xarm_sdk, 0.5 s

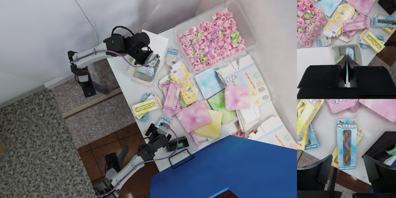R 355 -173 105, 50 33 -81, 63 -78 7, 86. L 427 200 326, 52 -54 -66, -73 -69 -1, 2. Camera 339 -25 1284, 2 6 -100, 94 -33 0
right.set_servo_cartesian([354.9, -173.3, 105.0, 174.9, -36.0, 41.9])
right.set_gripper_position(839)
left.set_servo_cartesian([426.6, 200.0, 325.9, -178.7, -48.6, -47.7])
left.set_gripper_position(17)

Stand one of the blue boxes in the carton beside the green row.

right.set_servo_cartesian([354.8, -173.2, 104.9, 174.9, -36.0, 41.9])
right.set_gripper_position(848)
left.set_servo_cartesian([424.3, 197.0, 316.9, -180.9, -47.0, -47.1])
left.set_gripper_position(0)
